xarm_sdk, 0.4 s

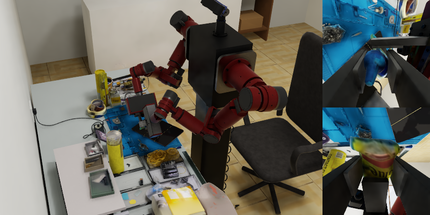R 369 -5 119, 0 71 -71, -100 1 1, 37. L 370 12 127, 0 -71 -71, 0 -71 71, 25. Camera 834 1470 1276, -29 -77 -56, -94 35 0
right.set_servo_cartesian([368.9, -5.3, 118.9, 179.6, 45.1, -90.7])
right.set_gripper_position(409)
left.set_servo_cartesian([369.8, 12.4, 127.3, 135.1, -0.1, -0.1])
left.set_gripper_position(268)

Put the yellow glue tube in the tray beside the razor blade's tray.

right.set_servo_cartesian([369.1, -5.4, 119.1, 179.6, 45.1, -90.7])
right.set_gripper_position(590)
left.set_servo_cartesian([369.8, 12.4, 127.3, 135.0, 0.0, -0.1])
left.set_gripper_position(238)
